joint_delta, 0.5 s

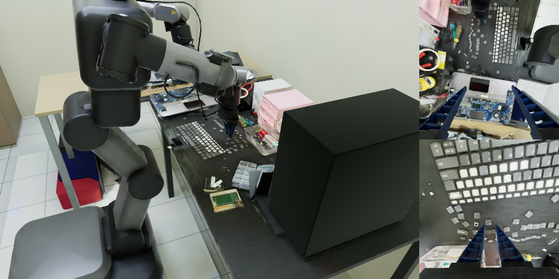R joints -74 -18 81 -58 107 -68 -32, 398 -5 28, 1 0 -100, -4 100 0, 23. L joints -25 80 -24 -120 -91 -72 -54, 308 253 195, 8 -31 -95, -97 -26 0, 101. Camera -76 -990 774, 30 76 -58, 93 -36 0

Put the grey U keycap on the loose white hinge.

R511511508526502518486501
